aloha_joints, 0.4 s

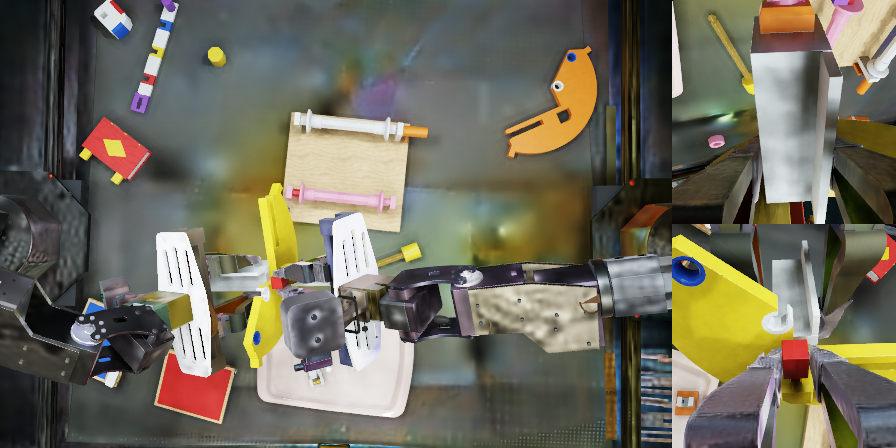R joints 8 0 14 -23 23 11, -43 56 232, 3 79 -61, 96 15 23, 14. L joints -20 -13 30 32 53 140, -40 93 198, 26 -50 -82, 96 14 22, 27. Camera -6 -4 846, 4 1 -100, 1 -100 -1
[-0.349, -0.232, 0.518, 0.559, 0.917, 2.435, 0.43, 0.132, 0.005, 0.250, -0.401, 0.408, 0.186, 0.22]

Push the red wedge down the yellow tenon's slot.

[-0.349, -0.237, 0.518, 0.563, 0.917, 2.435, 0.00, 0.136, 0.006, 0.252, -0.401, 0.416, 0.194, 0.53]
